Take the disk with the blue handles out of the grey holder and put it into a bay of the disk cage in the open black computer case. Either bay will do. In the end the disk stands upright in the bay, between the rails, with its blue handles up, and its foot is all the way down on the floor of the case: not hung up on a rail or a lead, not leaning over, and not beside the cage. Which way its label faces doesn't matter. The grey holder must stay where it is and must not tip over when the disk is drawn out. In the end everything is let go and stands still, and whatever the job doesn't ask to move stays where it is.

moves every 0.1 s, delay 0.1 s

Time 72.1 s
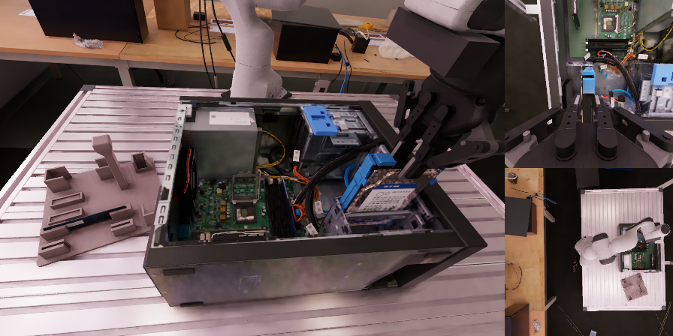C546 R555552305500600499490501599021e513449410

R501512499
R501511499
R501511499
R501511499
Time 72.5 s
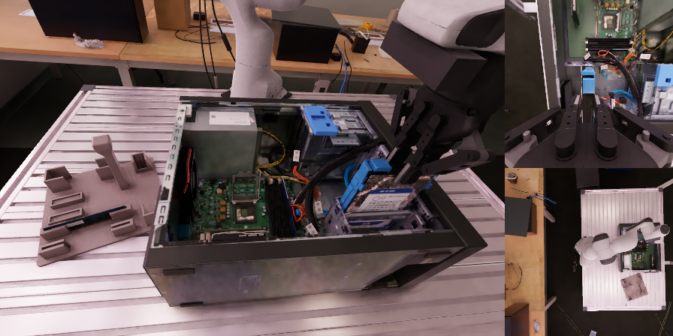C546 R555555305500600499490501599021e513449409

R501511499
R501511499
R501512499
R501511499
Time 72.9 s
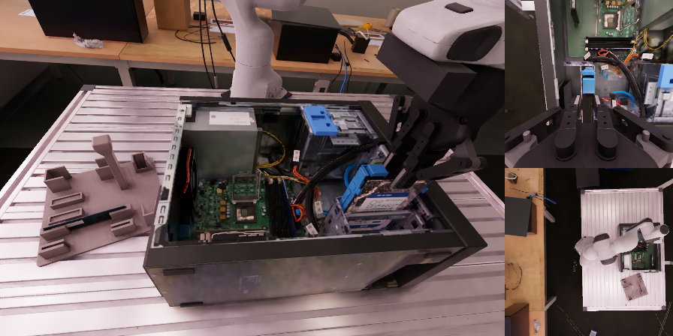C546 R555557305500600499490501599021e513449408

R501512499
R500512499
R500511499
R500512499
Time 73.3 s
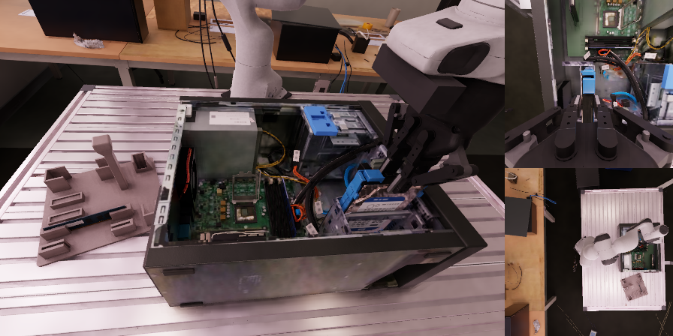C546 R555560305500600499490501599021e513450406

R501512499
R501511499
R501512499
R501512499
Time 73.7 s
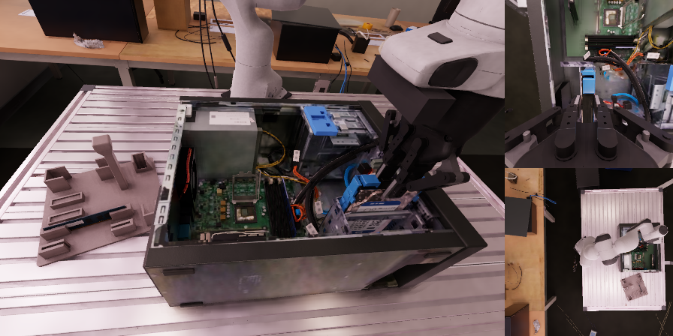C546 R555563305500600499490501599021e512451405

R501511499
R501511499
R501512499
R500511499
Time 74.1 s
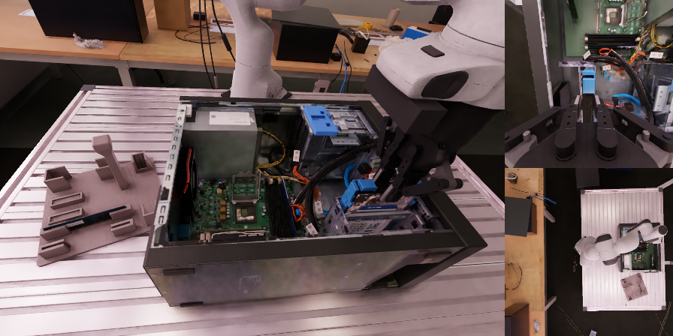C546 R555566305500600499490501599021e512451404

R500512499
R500512499
R501512499
R501513499
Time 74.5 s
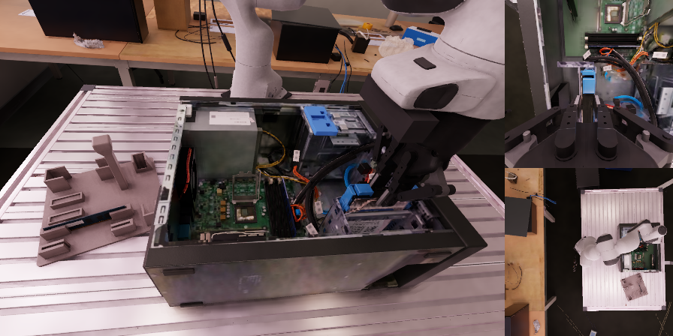C546 R555568305500600499490501599021e512452402

R501511499
R501510499
R500509499
R500509499
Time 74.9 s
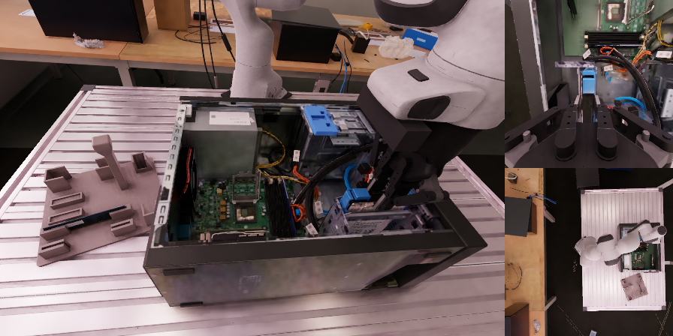C546 R555570305500600499490501599021e512452401

R500508499
R501508499
R501508499
R501508499
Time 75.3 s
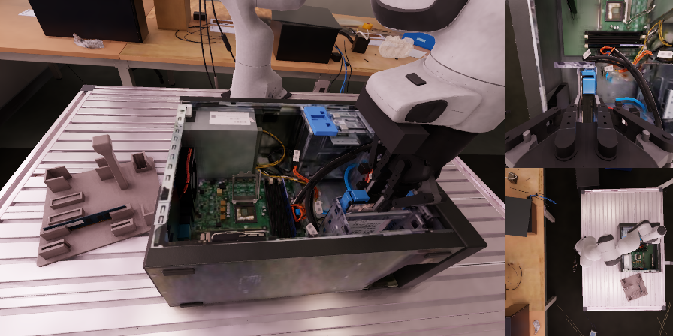C546 R555571305500600499490501599021e512453401

R500500500
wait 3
R500500500500500500518
R500500500500500500518
R500500500500500500518
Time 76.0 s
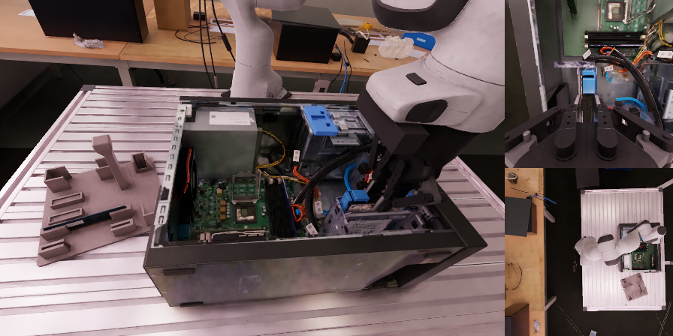C546 R555571304500600499490501599028e512452401

R500501501500500500510
R500502502
R500502502
R500502502
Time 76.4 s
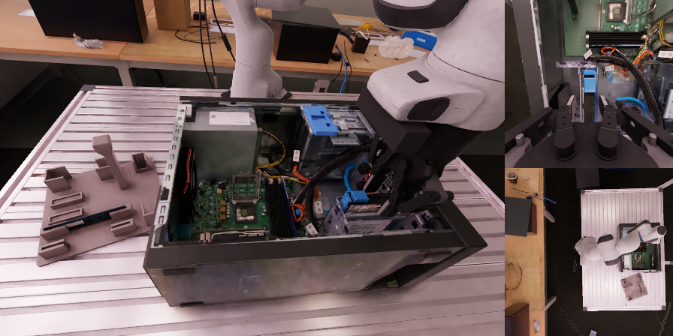C546 R555571304500600499490501599039e512452401

R500502502
R500502502
R499502502
R499502502
R499502501
R500496501
R500491500
R501480500500500500521
R501469500501500500521
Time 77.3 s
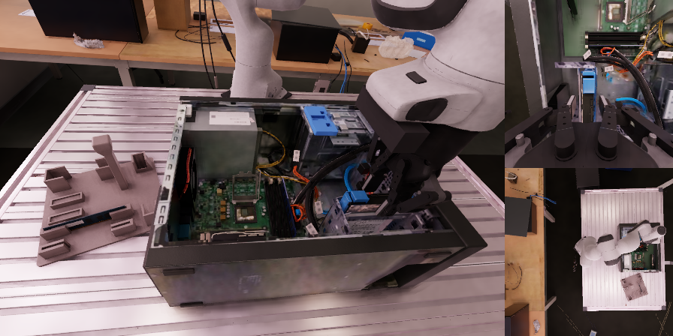C546 R555569304500600498490502600047e512452403

R500458501501500500540
R500451502501499500534
R501452503502498500525
R501456503502498500517
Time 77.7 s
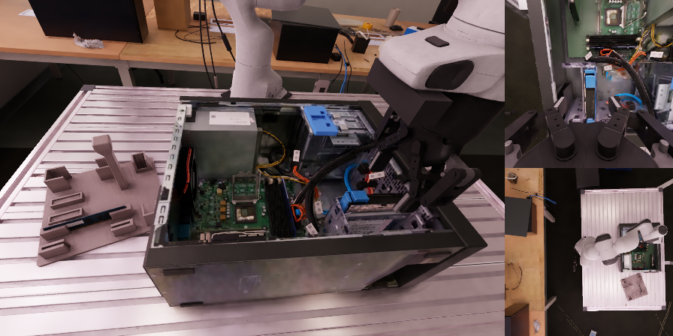C546 R555558304499600497492503600081e513450407

R501466503502497500508
R500474503503497500500
R500484503503497499500
R500491503503497499500
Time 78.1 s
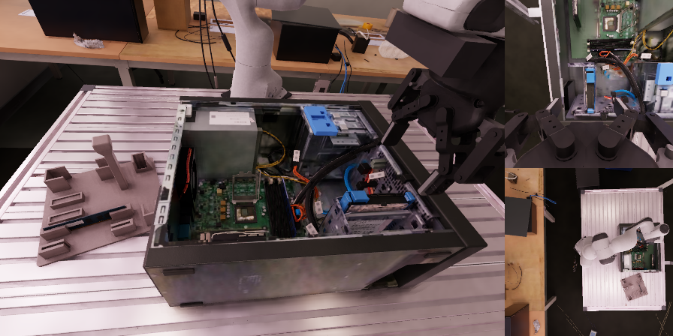C546 R555551304499600497492503600085e513448410

R500494503503497499500
R500495503503498500500
R500495502503498500500
R500495502503498500500
